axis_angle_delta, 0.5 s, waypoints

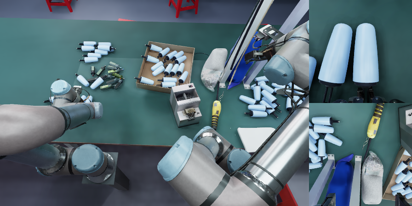R 378 -379 429, 48 0 -88, -2 100 -1, 88. L 316 472 26, 11 -1 -99, -4 -100 0, 10. Camera -169 36 988, 50 1 -86, 4 -100 0

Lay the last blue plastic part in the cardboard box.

left position: 1.4 -1.5 9.9; rotation: 0.04 0.17 -0.98 4.2; gripper: 0.0
